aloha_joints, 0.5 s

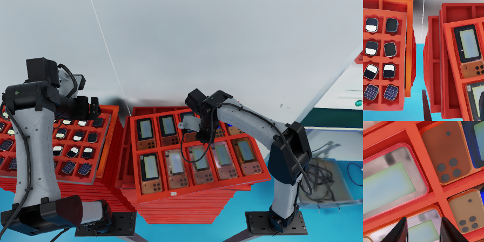R joints 41 111 96 -70 1 -36, 293 -54 120, 7 5 -100, 97 -22 6, 29. L joints 12 78 99 -83 7 11, 285 350 314, 49 -2 -87, -2 -100 2, 98. Camera -120 39 873, 55 -1 -84, -1 -100 0
[0.206, 1.361, 1.732, -1.444, 0.121, 0.188, 1.00, 0.719, 1.943, 1.676, -1.216, 0.011, -0.624, 0.29]

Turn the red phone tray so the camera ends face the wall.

[0.206, 1.361, 1.732, -1.444, 0.121, 0.188, 1.00, 0.769, 2.079, 1.807, -1.262, 0.005, -0.791, 0.28]
